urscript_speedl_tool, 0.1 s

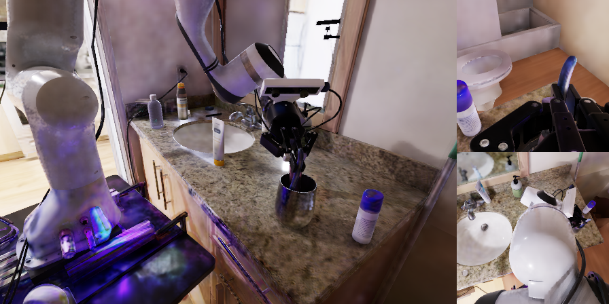R 142 226 398, 6 39 -92, -100 0 -7, 12. Camera 387, 0 44 90, 100 -1 0

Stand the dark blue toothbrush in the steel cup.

speedl(in_tool([0.000, 0.000, 0.000, 0.00, 0.00, 0.00]), a=5)
rq_move(239)
